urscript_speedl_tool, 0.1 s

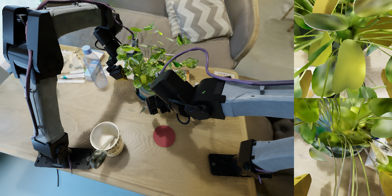R 59 444 289, -22 75 63, 93 -4 37, 94. L -77 438 423, 51 82 -28, -34 -10 -93, 94. Camera 555, -1 84 54, 100 1 0

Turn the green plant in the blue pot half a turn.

speedl(in_tool([-0.050, 0.113, -0.184, 0.51, -0.15, -0.46]), a=5) # right
rq_move(0) # right
speedl(in_tool([-0.058, 0.189, -0.240, 0.56, -0.23, -1.07]), a=5) # left
rq_move(0) # left
